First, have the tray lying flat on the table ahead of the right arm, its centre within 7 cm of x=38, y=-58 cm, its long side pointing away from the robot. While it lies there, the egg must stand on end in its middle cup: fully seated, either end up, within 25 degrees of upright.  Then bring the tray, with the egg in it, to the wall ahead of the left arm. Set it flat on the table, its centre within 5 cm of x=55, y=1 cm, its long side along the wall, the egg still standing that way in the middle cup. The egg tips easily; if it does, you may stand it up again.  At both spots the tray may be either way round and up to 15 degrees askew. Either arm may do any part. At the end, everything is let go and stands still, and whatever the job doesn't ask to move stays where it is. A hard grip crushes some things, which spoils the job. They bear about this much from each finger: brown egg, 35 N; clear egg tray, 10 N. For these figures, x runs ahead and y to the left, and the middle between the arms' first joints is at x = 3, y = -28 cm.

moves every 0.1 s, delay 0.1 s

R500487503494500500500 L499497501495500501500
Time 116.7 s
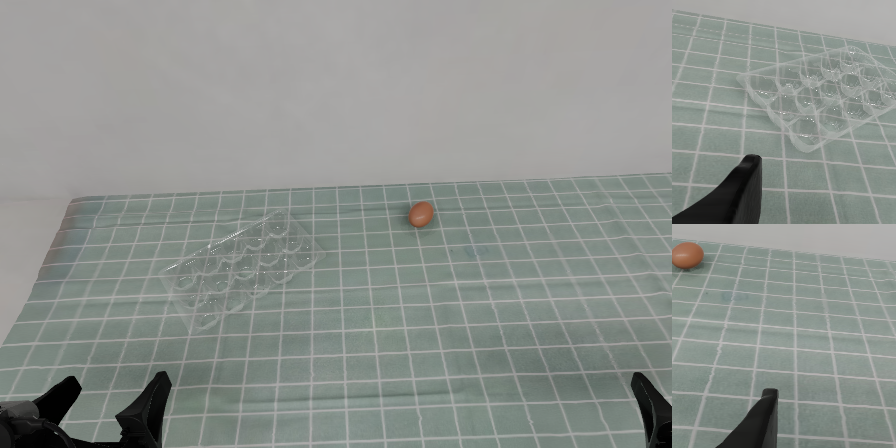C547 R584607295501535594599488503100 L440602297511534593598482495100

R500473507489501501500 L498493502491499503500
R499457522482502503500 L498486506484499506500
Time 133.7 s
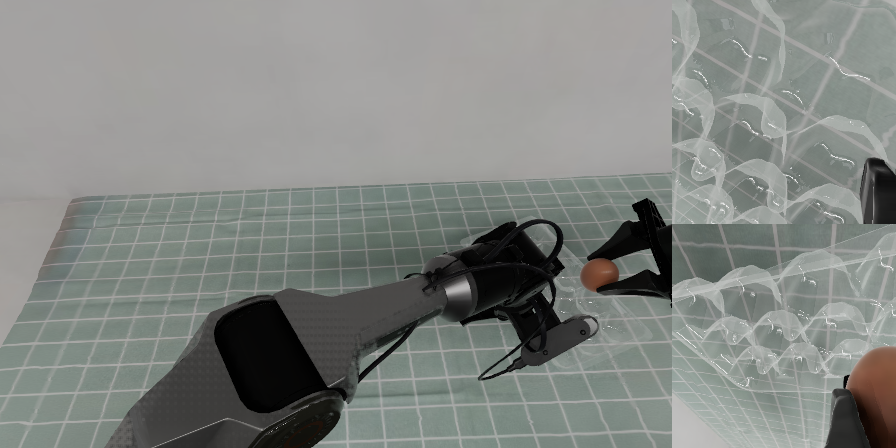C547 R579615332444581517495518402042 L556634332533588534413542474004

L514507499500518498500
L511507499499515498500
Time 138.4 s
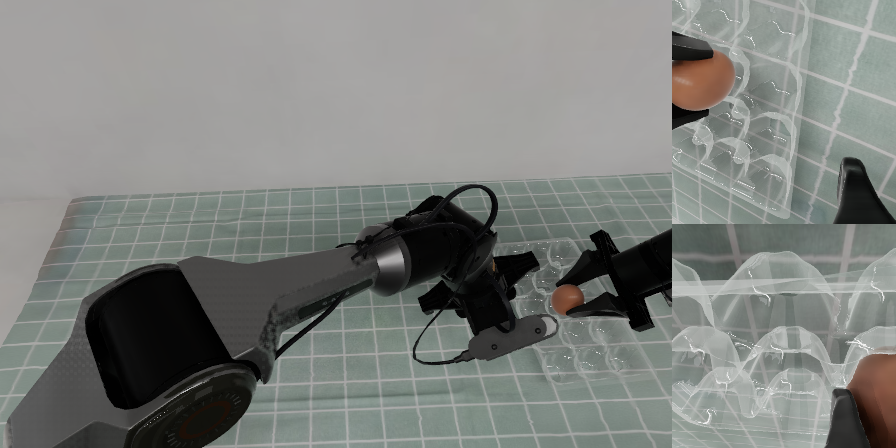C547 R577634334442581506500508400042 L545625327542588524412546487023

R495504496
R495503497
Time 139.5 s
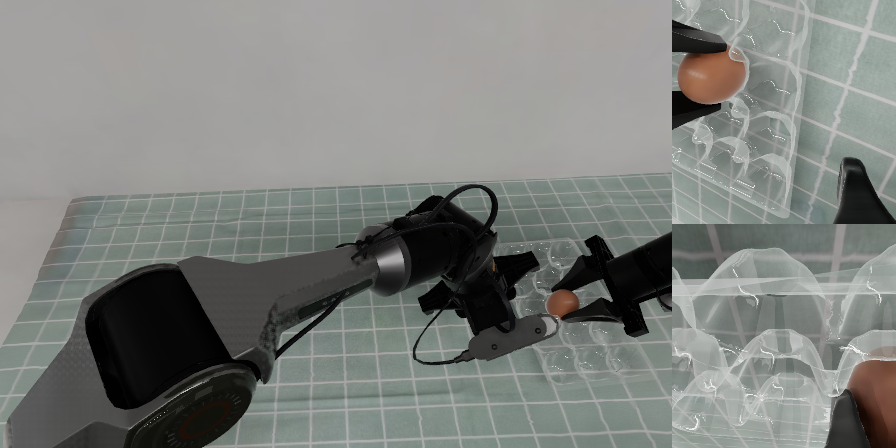C547 R575635333442581506501508400042 L545625327542588524412546487023

hold
R500500500500500500514
R500500500500500500508
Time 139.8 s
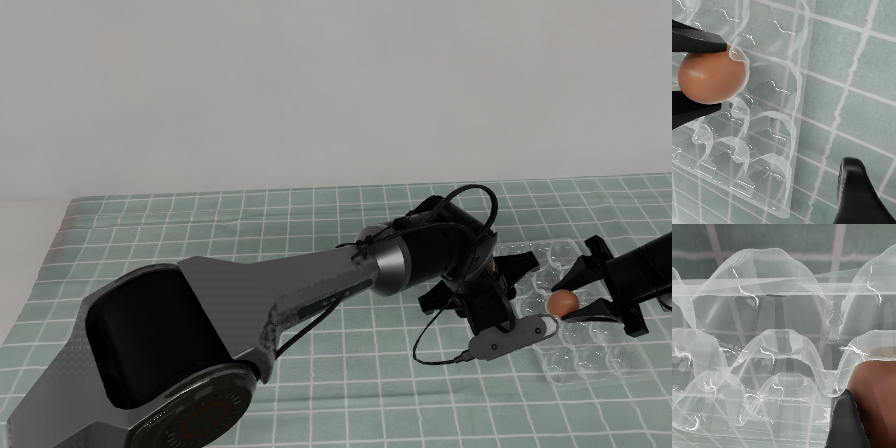C547 R575635333442581506501508400044 L545625327542588524412546487023

R500499500500500500514
R500499500500500500510
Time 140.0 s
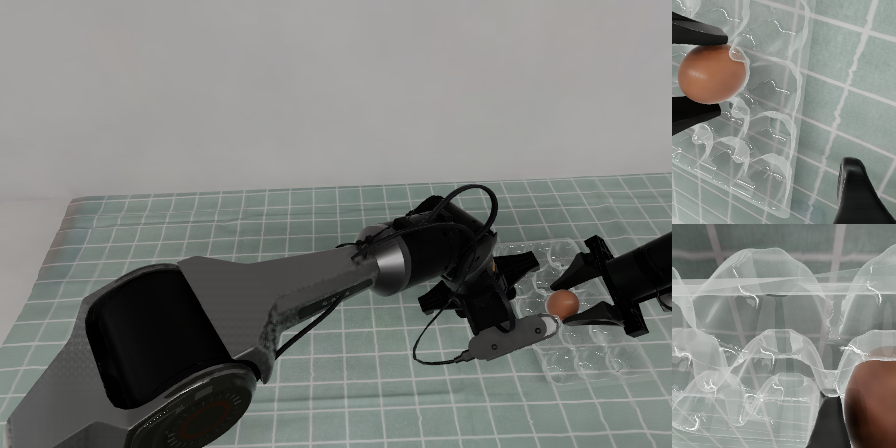C547 R575635333442581506501508400054 L545625327542588524412546487023

R502490500501501499506 L506500499502500501500
R503481500502502499500 L512500499504500503500
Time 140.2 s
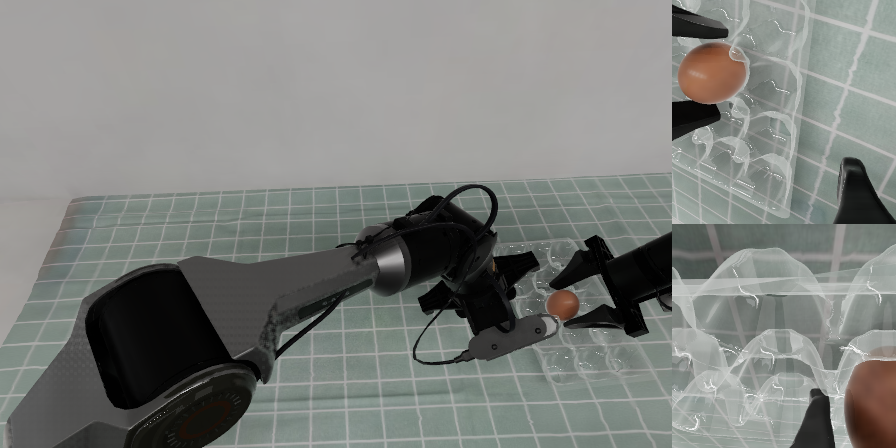C547 R575635333442581506501508400061 L545625327542587524412546487023

R508465500505503498500 L520501498507500505500
R511454498506504498500 L525504496509500508500
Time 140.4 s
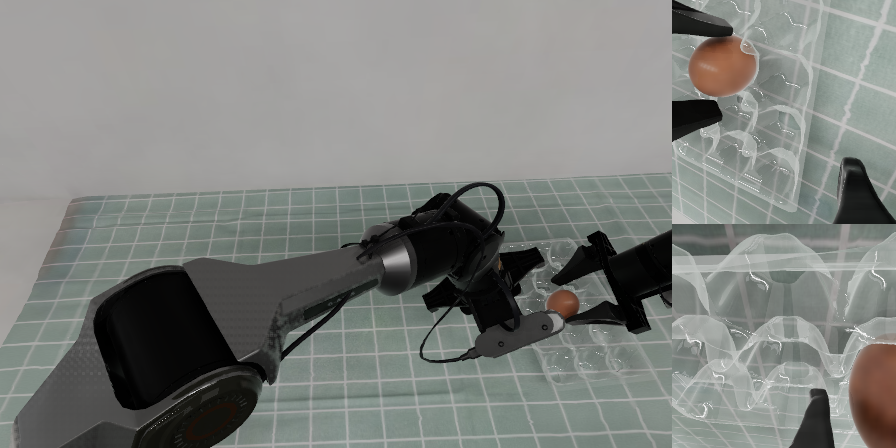C547 R576632334443582508500510401061 L547624328541587526412546487023

R523452498506507499500 L523505495509500508500
R534455499505510499500 L518505495508500507500
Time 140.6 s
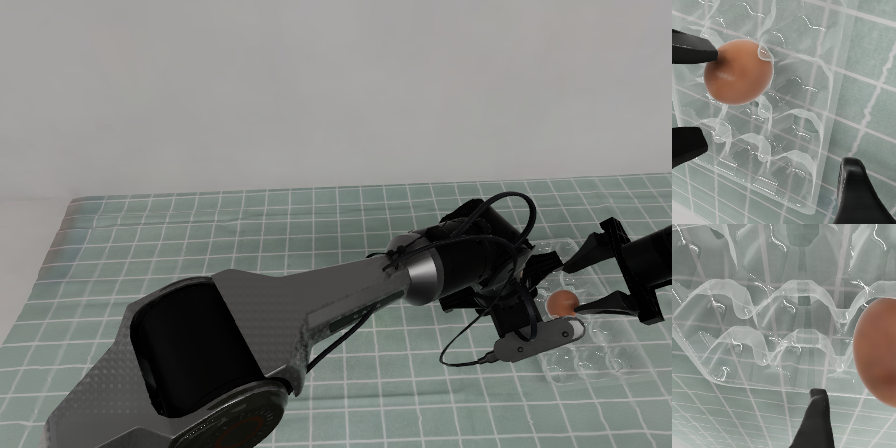C547 R577625334444582513498515401061 L552624328538587531410543489023

R537476502502510500500 L510504497505501504500
R535494503500509501500 L505503498503501503500
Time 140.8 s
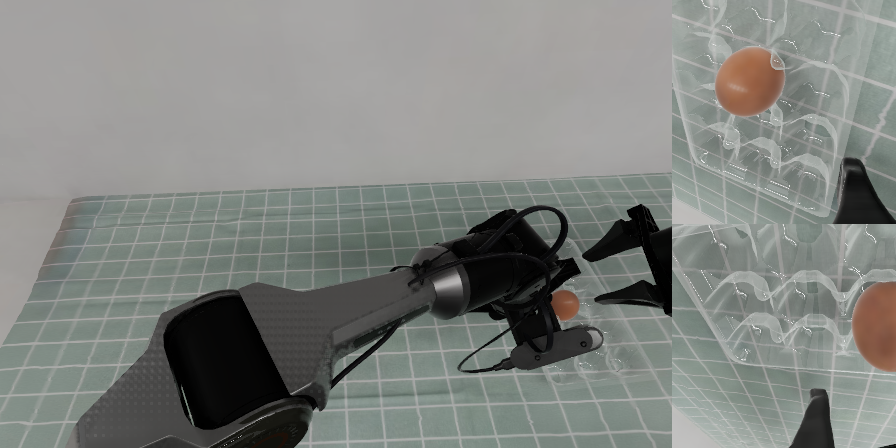C547 R582618334445581519492517402061 L554625327535587534409541490023

R523501502499505501500 L502503499
R512502500 L501503498
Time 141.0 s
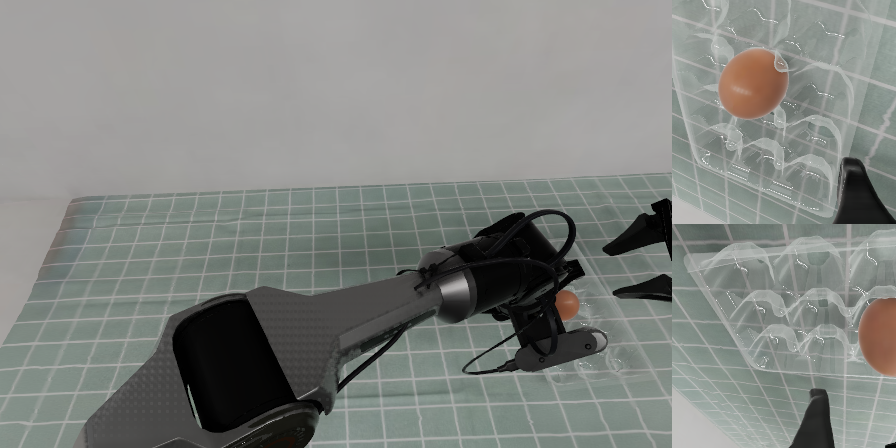C547 R588618335446581522487518402061 L555625327535587535409540490023

R505500500 L501503498
R503499500 L501503497
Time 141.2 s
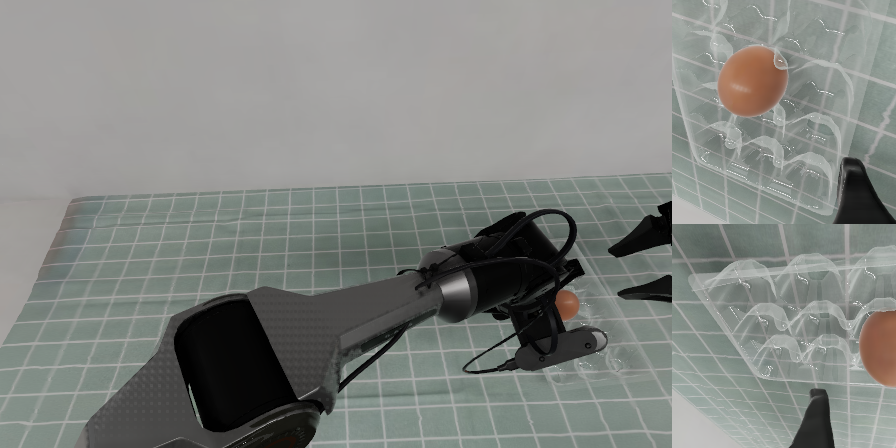C547 R589618335446581522486517402061 L555625327534587536409540490023

R503499500 L501503497
R503499500 L501502498
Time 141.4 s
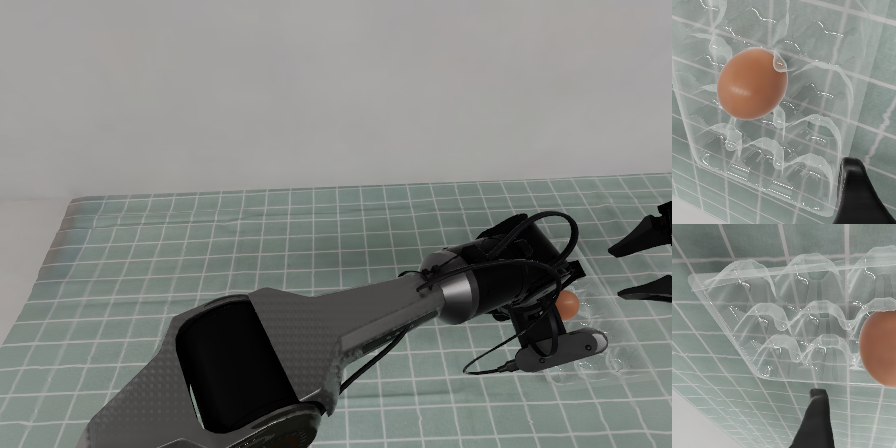C547 R589618335446581522486517402061 L555625327534587536409540491023

R503499499
R502500499
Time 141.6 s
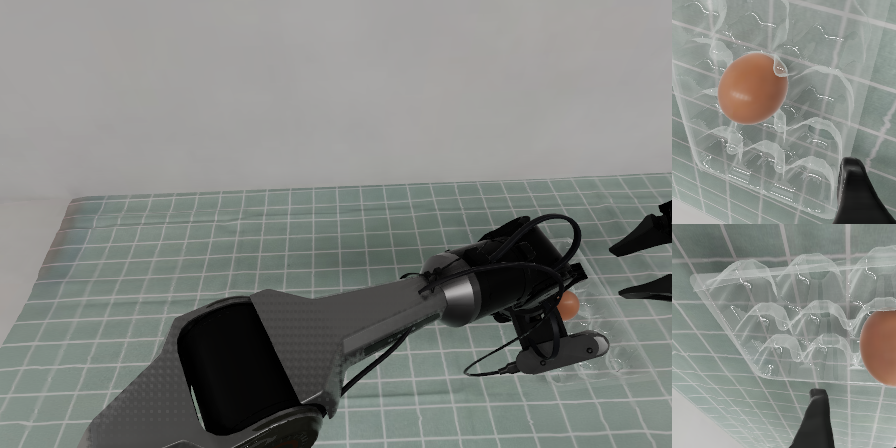C547 R589618335445581522486517402061 L555625327534587536408539492023

hold
hold
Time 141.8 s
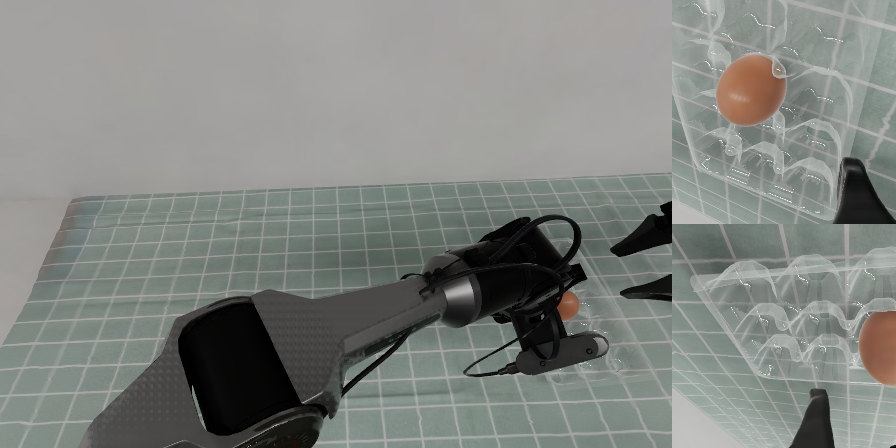C547 R590618335445581522486517402061 L555626327534587536408539492023

hold
L503506502
L505512504
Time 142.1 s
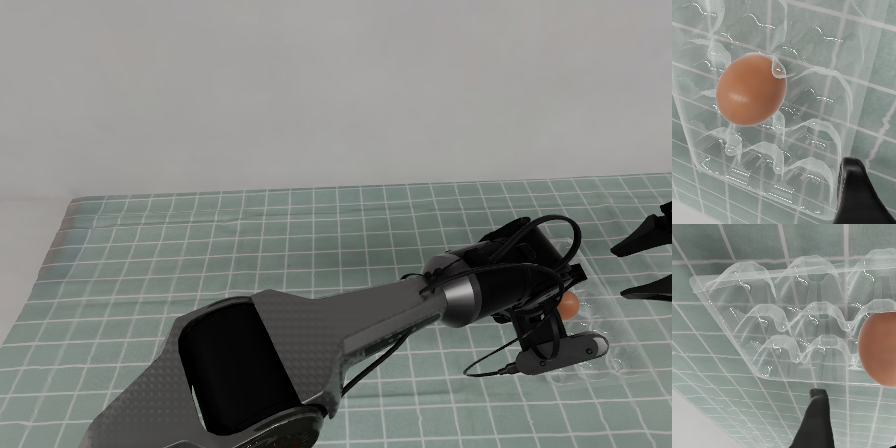C547 R590618335445581522486517402061 L555626327534587536408539492023

L508519508
L510521510
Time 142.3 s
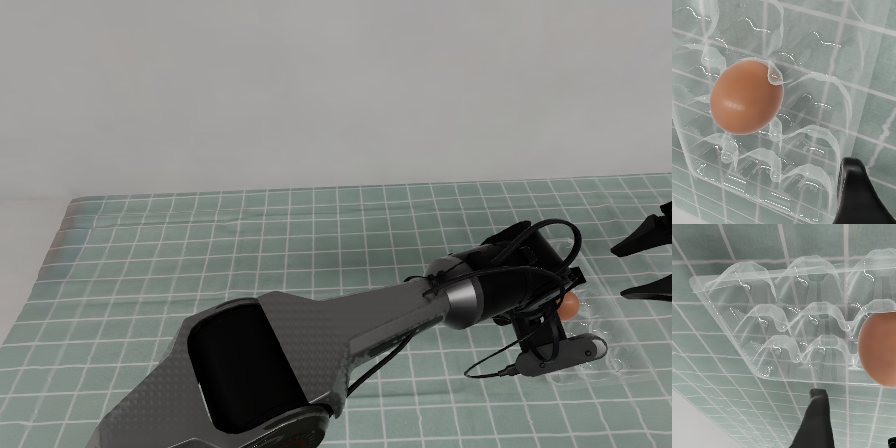C547 R590618335445581522486517402061 L556628327533588535408538492023

L509516510
L508513511
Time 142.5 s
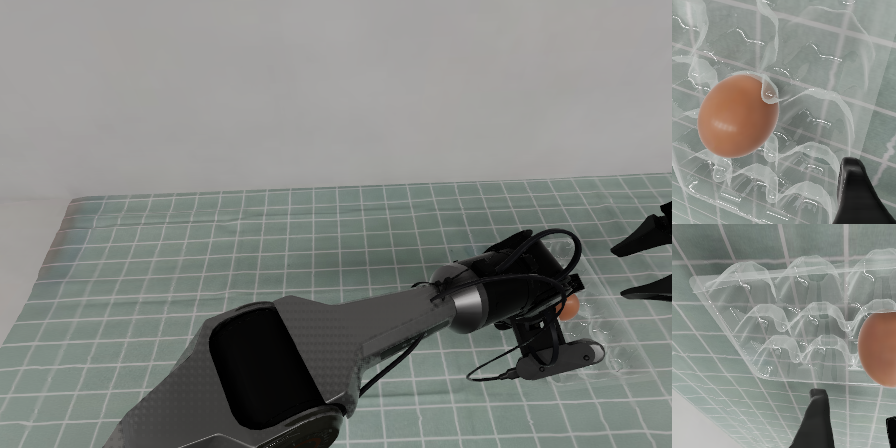C547 R590618335445581522486517402061 L557633327532588535408537492023

L507509511
L506507511
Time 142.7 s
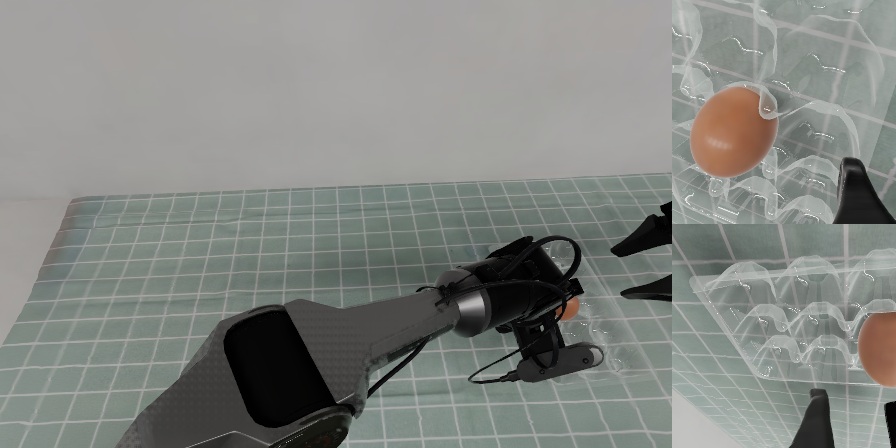C547 R590618335445581522486517402061 L558635328532588535408537492023

L505506510
L503503509
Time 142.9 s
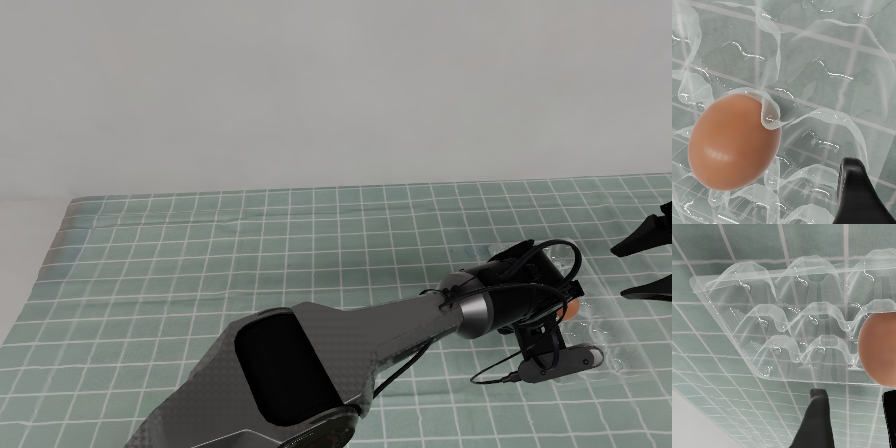C547 R590618335445581522486517402061 L559637329532588535408537492023

L503503509
L503503509
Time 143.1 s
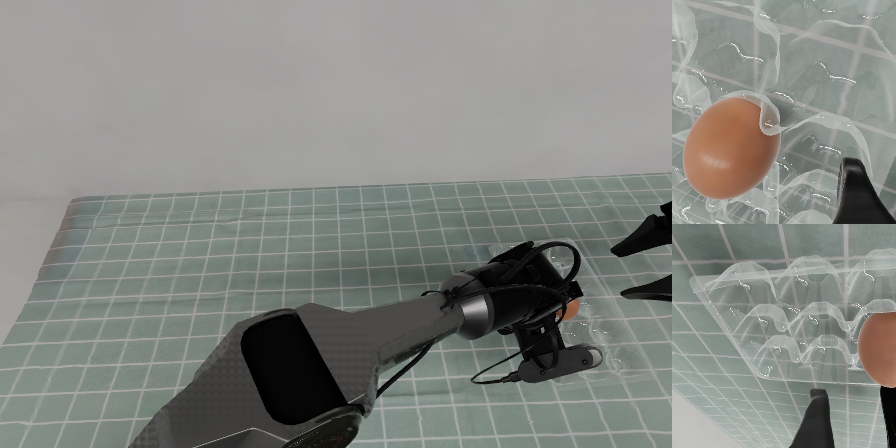C547 R590618335445581522486517402061 L560638329532588535408537492023

L504504509
L503503508
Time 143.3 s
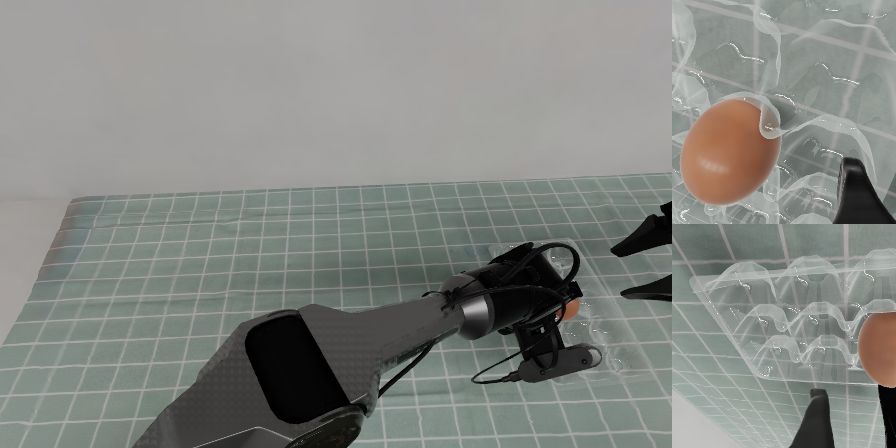C547 R590618335445581522486517402061 L560639330532588535408537492023

L502500507
L501498507
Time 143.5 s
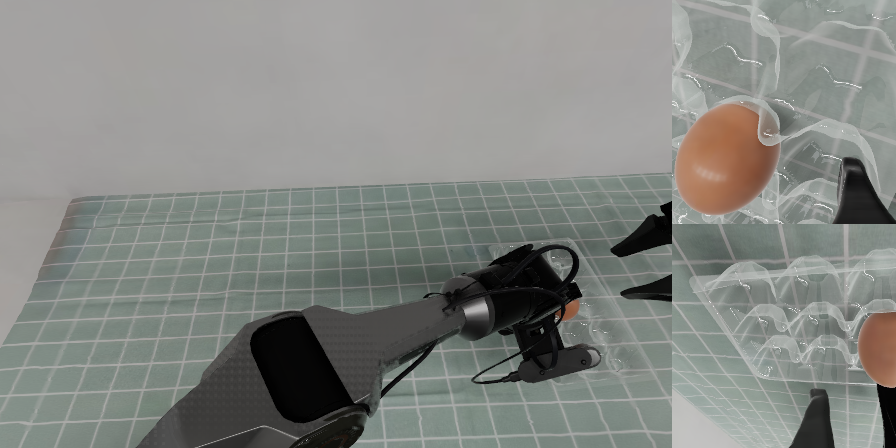C547 R590618335445581522486517402061 L560640330532588535408537492023

L501497507
L501497507
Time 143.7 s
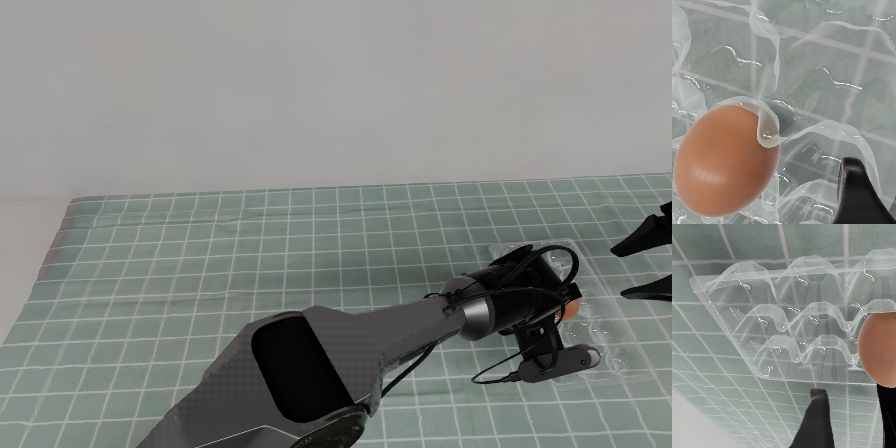C547 R590618335445581522486517402061 L560640330533588535408537492023

L501498505
L500499503500500499483
